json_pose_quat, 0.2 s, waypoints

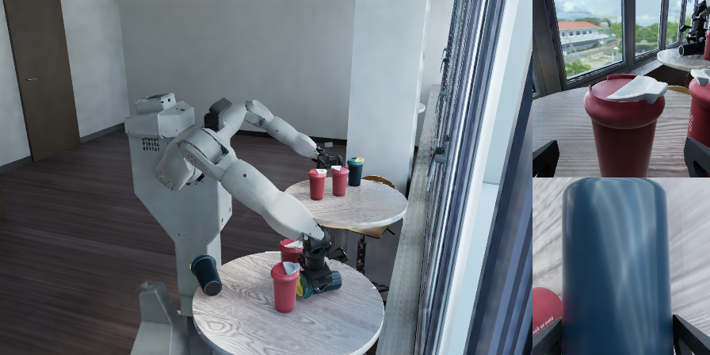R 582 -513 52, -3 39 -92, 51 -79 -35, 74. L 570 457 113, 45 -89 3, -89 -45 -1, 89. Base. Head 0 32. Camera 697 -1803 871, -19 92 -34, 98 21 0
{"right": {"position": [0.582, -0.513, 0.052], "rotation": [0.198, -0.944, -0.261, -0.041], "gripper": 0.074}, "left": {"position": [0.570, 0.457, 0.113], "rotation": [0.373, 0.592, -0.369, 0.611], "gripper": 0.089}, "base": [0.000, 0.000, 0.000], "head": [0.000, 0.558]}

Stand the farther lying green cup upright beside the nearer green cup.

{"right": {"position": [0.585, -0.506, 0.079], "rotation": [0.201, -0.926, -0.319, -0.019], "gripper": 0.058}, "left": {"rotation": [0.373, 0.592, -0.369, 0.612], "gripper": 0.090}, "base": [0.000, 0.000, -0.002]}
